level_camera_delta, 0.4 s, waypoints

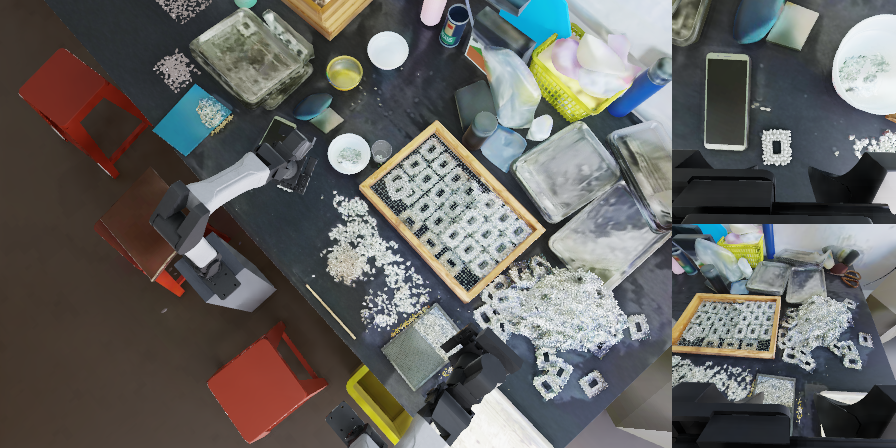R 306 1106 -43, 53 67 52, 70 -1 -71, 74. L -133 1273 396, 13 95 29, 92 0 -40, 74. Camera 1320, 0 98 22, 100 0 0

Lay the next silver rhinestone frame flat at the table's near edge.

R500500500500500500500 L498533525502496501500
